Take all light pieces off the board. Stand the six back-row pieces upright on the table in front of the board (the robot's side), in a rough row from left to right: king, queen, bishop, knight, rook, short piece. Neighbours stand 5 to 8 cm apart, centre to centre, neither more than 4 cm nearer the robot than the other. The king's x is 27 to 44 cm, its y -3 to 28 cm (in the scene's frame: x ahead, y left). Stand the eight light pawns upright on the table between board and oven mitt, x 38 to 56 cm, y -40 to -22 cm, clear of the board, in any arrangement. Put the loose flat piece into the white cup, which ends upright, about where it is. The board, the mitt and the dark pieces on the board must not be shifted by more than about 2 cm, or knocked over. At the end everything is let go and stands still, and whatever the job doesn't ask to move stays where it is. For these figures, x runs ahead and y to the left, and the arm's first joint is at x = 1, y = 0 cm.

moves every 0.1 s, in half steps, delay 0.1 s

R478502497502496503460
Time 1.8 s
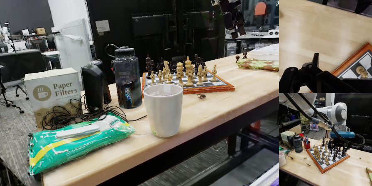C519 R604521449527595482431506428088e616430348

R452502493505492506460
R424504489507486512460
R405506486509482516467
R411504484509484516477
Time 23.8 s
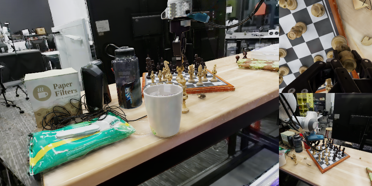C519 R537538432498600500461499408028e611430346

R524494405500504497490
R525494404500506497490
R527494402500506497490
R527496392500506497490
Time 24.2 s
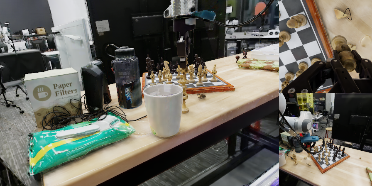C519 R539538419498600499462499408028e617430338

R524496412502506496490
R524504409503506498490
R526512408503506498490
R524518409502506496490
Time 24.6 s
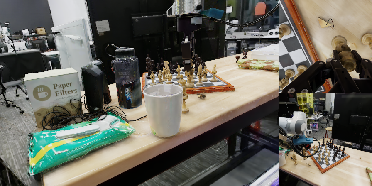C519 R540538407499600499462498408028e623431331

R522530423503506498490
R521536442503506498490
R516538458504506499490
R511536472506506501490
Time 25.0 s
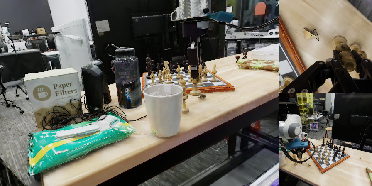C519 R543543396500600498462498408028e627432326

R506526481504506502490
R505522486504506502490
R503520490506506501490
R502522493506506501490
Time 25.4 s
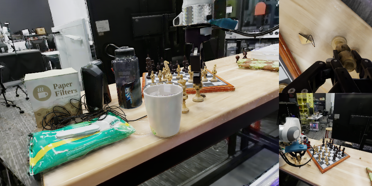C519 R543546394500600498462498408028e628432326

R501524494504506499490
R500524493504506499490
R498526494504506499490
R496522495
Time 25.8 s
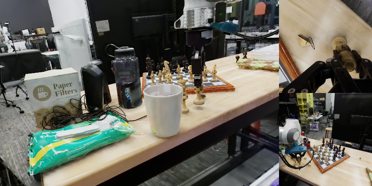C519 R544549394499600498461498408028e628432326

R496518495
R496512498
R496510498
R498508497
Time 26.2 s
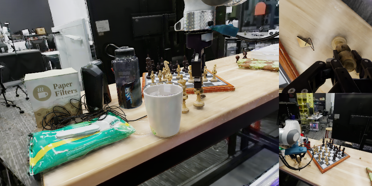C519 R544550394499600499460499408028e627432326

R499506498
hold
hold
hold
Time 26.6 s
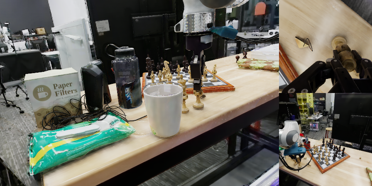C519 R543551393500600500459500409028e627432326

hold
hold
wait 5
R501502502500498500515
R501504502500500500515
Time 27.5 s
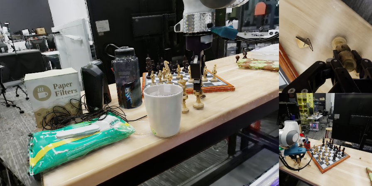C519 R544551393500600500459500409028e627432326

R501504502500500500515
R501504502498500501508
hold
hold
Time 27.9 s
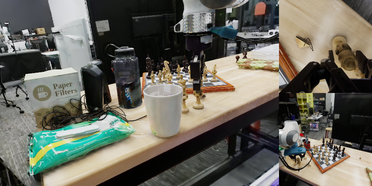C519 R543551393500600500459500409043e627432326

R503482500
R502460499
R502426503
R505396506
R516398531
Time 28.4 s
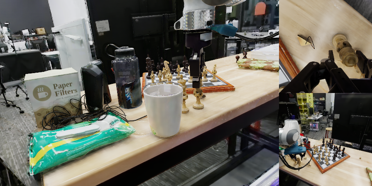C519 R543548394499600500458500409043e628432326

R525412554
R535434566
R538462577496496495500
R538480581496496495500
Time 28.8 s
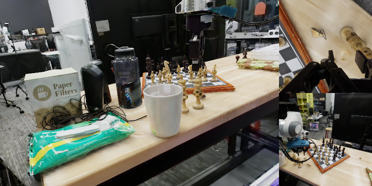C519 R545536402497600502458501409043e630433324

R535492584495494494500
R532500589494494495500
R528502594494496495500
R524504592495496496500
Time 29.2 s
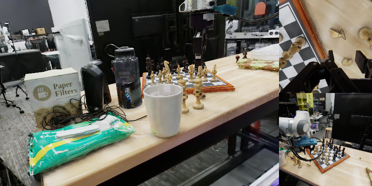C519 R551536414498600502458501409043e627432328

R520504590496496498500
R516502581497494500500
R513500570499494498500
R510498560
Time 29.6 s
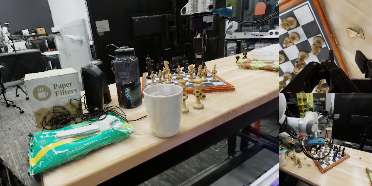C519 R555537426499600500457500409043e622431335

R507496550
R504496542
R505494536
R504494532
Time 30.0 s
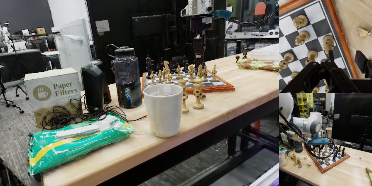C519 R557538432500600500458500409043e620430339

R504494532
R504494529
R506494531
R504494525
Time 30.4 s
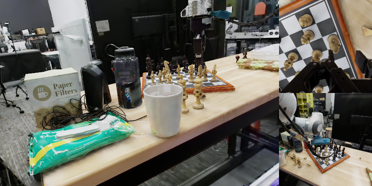C519 R558538435500600500458500409043e619430341

R502492519
R499492516
R498492511
R498492511
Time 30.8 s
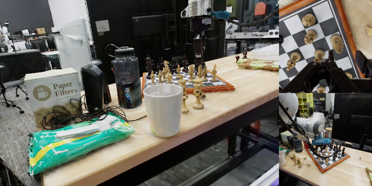C519 R558539437500600500458500409043e618430342

R500492510
R500492510
R501494504
hold
